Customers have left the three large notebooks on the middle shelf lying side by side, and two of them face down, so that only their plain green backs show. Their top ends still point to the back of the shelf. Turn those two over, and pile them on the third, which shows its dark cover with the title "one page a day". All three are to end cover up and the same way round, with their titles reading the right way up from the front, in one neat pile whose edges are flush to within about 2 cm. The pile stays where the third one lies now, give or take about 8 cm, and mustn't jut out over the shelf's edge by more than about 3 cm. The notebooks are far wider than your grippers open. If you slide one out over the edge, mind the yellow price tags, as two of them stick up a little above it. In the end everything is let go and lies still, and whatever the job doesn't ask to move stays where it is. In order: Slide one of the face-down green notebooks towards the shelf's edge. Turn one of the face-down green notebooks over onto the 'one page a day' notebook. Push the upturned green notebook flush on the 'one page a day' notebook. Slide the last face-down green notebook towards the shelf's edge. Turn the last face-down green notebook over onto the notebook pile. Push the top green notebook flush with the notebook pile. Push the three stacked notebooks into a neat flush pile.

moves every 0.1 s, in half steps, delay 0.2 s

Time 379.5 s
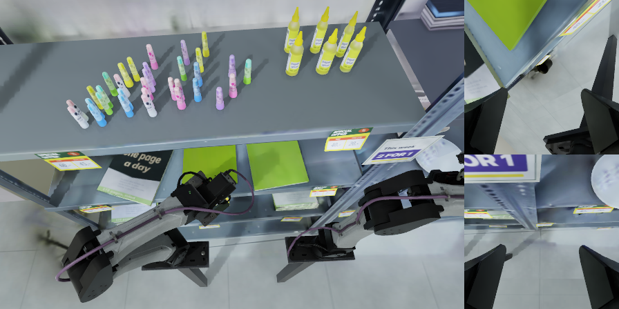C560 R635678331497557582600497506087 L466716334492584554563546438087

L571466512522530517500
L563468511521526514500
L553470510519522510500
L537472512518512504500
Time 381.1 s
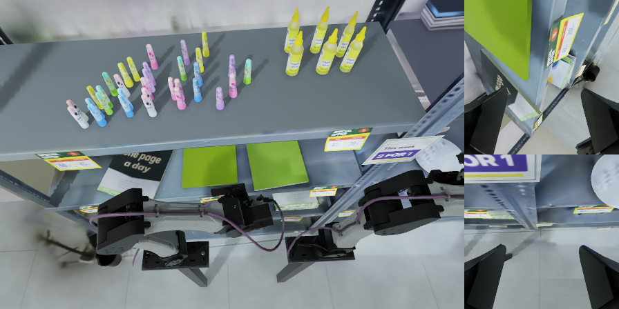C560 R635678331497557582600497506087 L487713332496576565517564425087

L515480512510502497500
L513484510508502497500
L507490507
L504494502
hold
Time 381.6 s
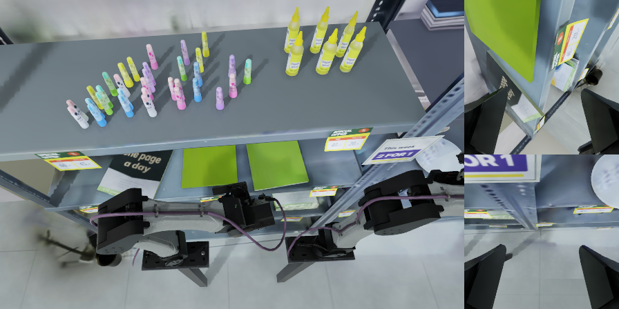C560 R635678331497557582600497506087 L489711333497574567517567428087

hold
hold
hold
L488518521486504502500
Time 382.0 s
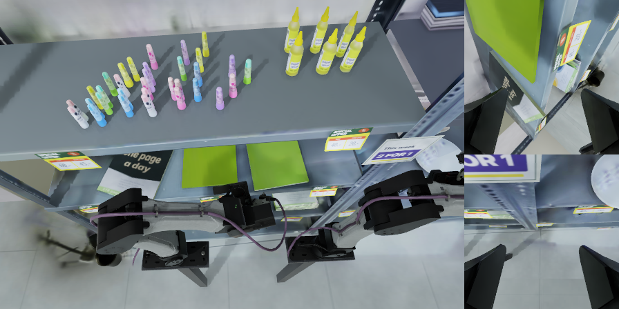C560 R635678331497557582600497506087 L489711333497573568517568428087

L475536542471508505500
L473540541469508505500
L470552537461516504500
L478558532458524501500
L481554528460522500500
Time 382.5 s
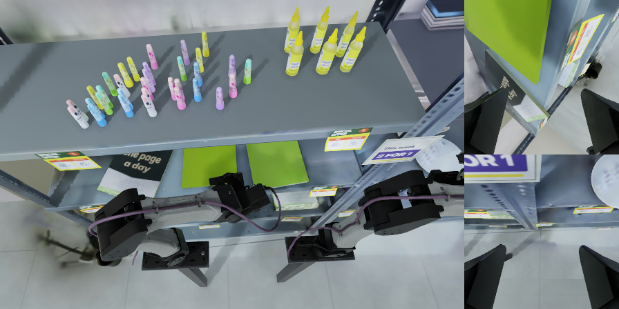C560 R635678331497557582600497506087 L485713340493578562516562423087

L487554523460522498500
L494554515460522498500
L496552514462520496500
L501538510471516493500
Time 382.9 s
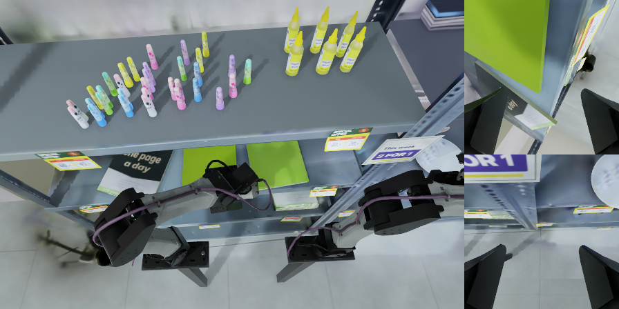C560 R635678331497557582600497506087 L481718346494586550513551415087

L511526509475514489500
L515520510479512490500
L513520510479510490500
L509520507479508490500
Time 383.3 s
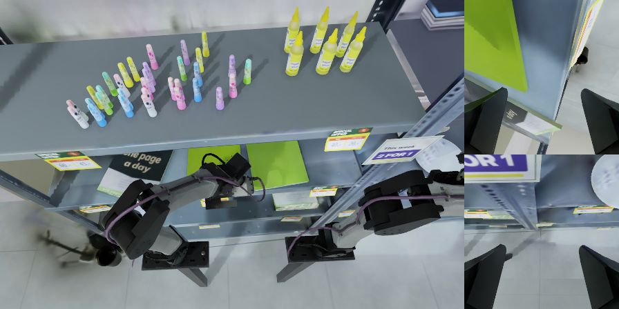C560 R635678331497557582600497506087 L477724349493592537507538408087

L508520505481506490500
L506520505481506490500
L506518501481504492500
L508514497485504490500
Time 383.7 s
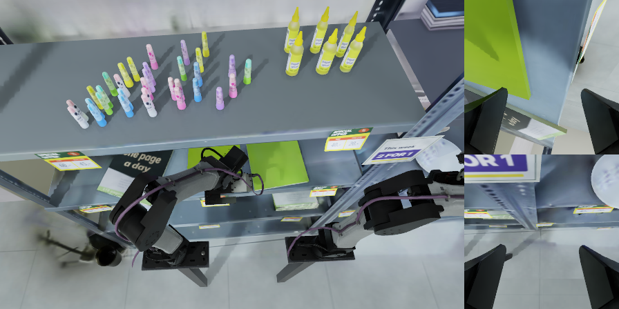C560 R635678331497557582600497506087 L477726352495595531505531405087

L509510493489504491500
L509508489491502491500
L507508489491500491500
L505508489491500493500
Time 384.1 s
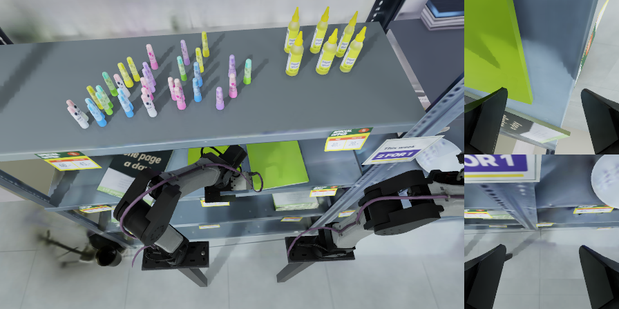C560 R635678331497557582600497506087 L477727353496596527503527404087

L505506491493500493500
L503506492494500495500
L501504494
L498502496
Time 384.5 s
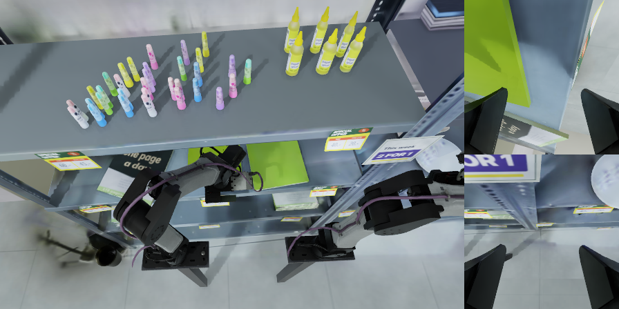C560 R635678331497557582600497506087 L478728352499597525504525403087

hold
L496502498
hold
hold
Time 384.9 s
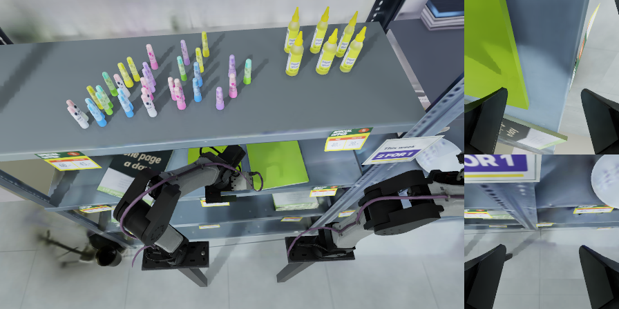C560 R635678331497557582600497506087 L479728352500597524504524403087

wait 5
L503512508498500502500
L508524517496500502500
L509532505490500499500
L517528494489500495500
L517520478485500490500
L511528457477498491500
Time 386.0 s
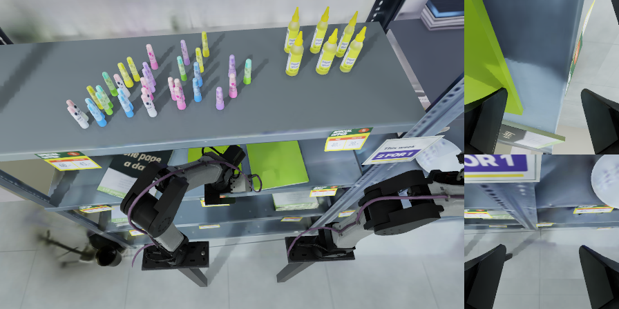C560 R635678331497557582600497506087 L477732351496598518504518402087

L507536438467496492500
L503546418458496493500
L502550408466494496500
L500556395472494497500
L498558393482494498500
L502556394486496496500
L504554388485496494500
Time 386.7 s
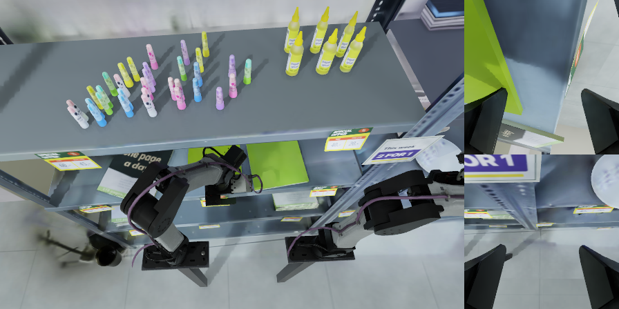C560 R635678331497557582600497506087 L477733351495597523505523403088

L502554388481494494500
L497548403476494495500
L495536421478494496500
L493536421474498497500
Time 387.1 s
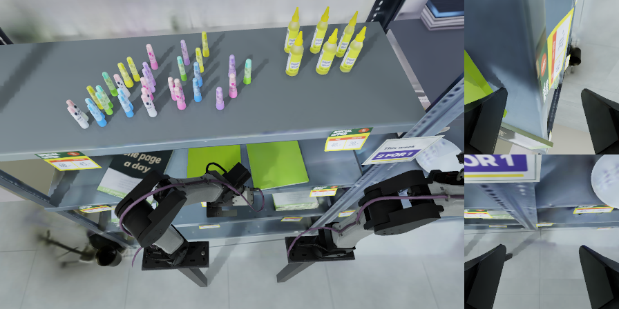C560 R635678331497557582600497506087 L478736344494595531503531405088

L491538417474502497500
L491538415472504499500
L492538413470504499500
L489538414468502498500
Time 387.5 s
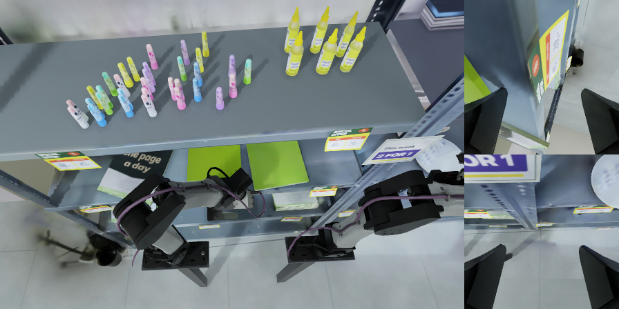C560 R635678331497557582600497506087 L478736343494594534503534406088

L489538418466500496500
L489536420466500496500
L489536422464500496500
L489536422464500496500
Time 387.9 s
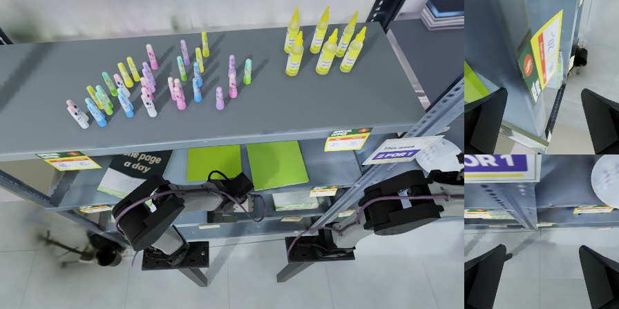C560 R635678331497557582600497506087 L479737341494593536501536407088

L489536422464500496500
L489536422464500496500
L489536422464500496500
L488536424464500496500
L494520445476498495500
L498502466489496495500
L502484486498494496500
L505468507511494495500
L514464516523494494500
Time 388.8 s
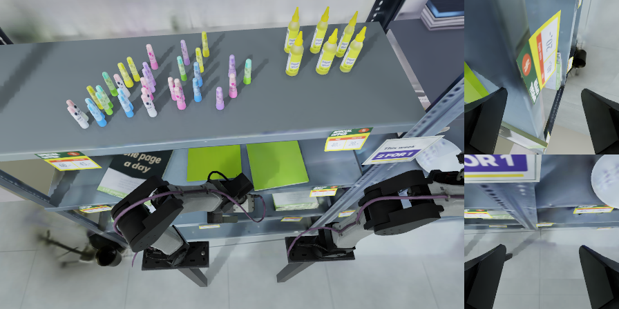C560 R635678331497557582600497506087 L479737340495593536502536407088

L528464521531494491500
L534466522537492492500
L535468526541490491500
L549466528548492487500
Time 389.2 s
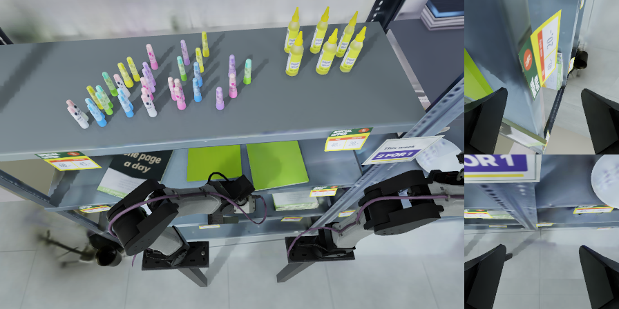C560 R635678331497557582600497506087 L480734340495592540502540408088

L561466527554496484500
L570472526558500482500
L572480526558500482500
L567486528558500482500
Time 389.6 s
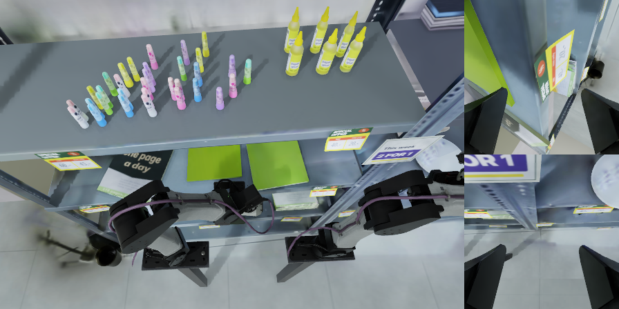C560 R635678331497557582600497506087 L487731342499583556501556417088

L567486530558500482500
L569486530557502480500
L569484528555504480500
L565486531548508481500
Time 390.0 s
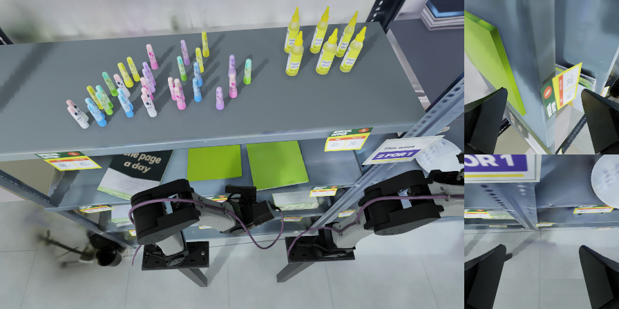C560 R635678331497557582600497506087 L497732343505569572497572431088

L559486535544512485500
L541488545536510488500
L530490552529508491500
L514492554521506492500
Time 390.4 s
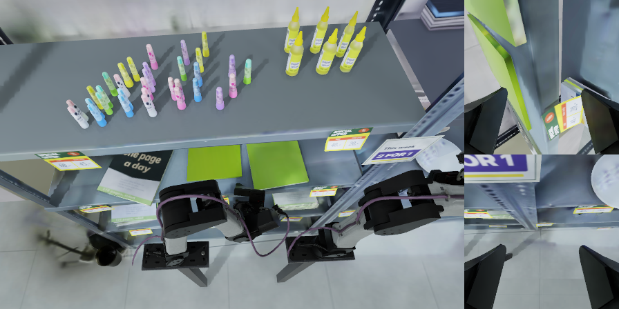C560 R635678331497557582600497506087 L504735347511556582494583445088

L502496557517502494500
L496498550511502495500
L499500544507502495500
L505494529505504494500
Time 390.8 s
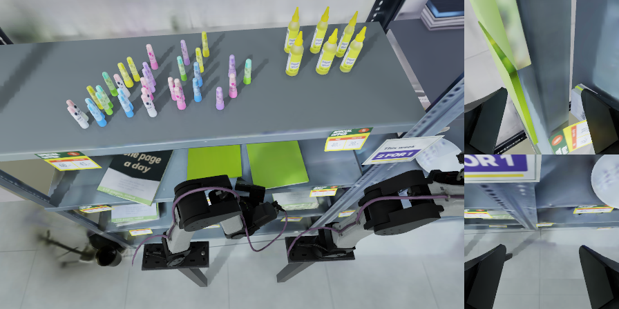C560 R635678331497557582600497506087 L504737354512550586492587451088

L505494525505504492500
L506496523505504492500
L502498522505502492500
L500500518505500494500
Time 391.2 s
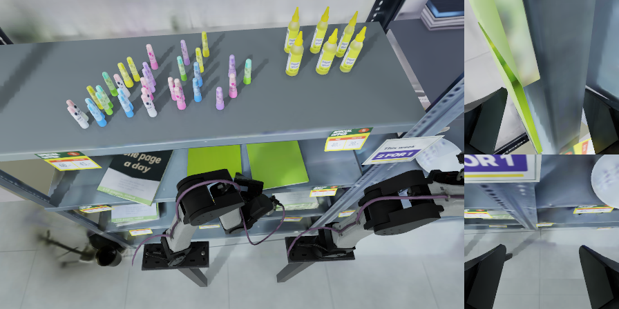C560 R635678331497557582600497506087 L503737359512550586491587451088

L498498514503498494500
L496498514503496494500
L494498515503496494500
L494500513505496494500
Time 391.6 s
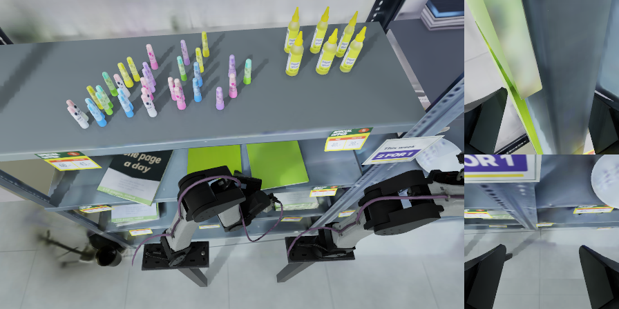C560 R635678331497557582600497506087 L502738362511550586490586451088

L499498510505496494500
L499498508504496496500
L499496506504496496500
L499496506504496496500
